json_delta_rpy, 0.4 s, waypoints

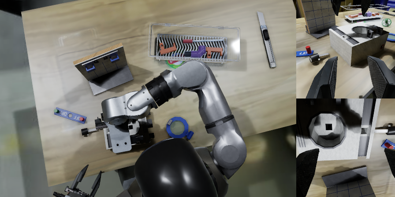R 201 64 113, -4 13 -99, 27 96 11, 81. L 112 188 88, 61 -78 -13, -79 -62 1, 36. Camera 100 19 931, 15 -8 -99, -46 -89 0

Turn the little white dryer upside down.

{"right": {"position": {"x": -6.7, "y": 20.9, "z": -12.9}, "rotation": {"roll": -6.9, "pitch": -2.5, "yaw": -1.5}, "grip": 1.00}, "left": {"position": {"x": -10.0, "y": 2.9, "z": 2.8}, "rotation": {"roll": 0.6, "pitch": -0.2, "yaw": 3.8}}}
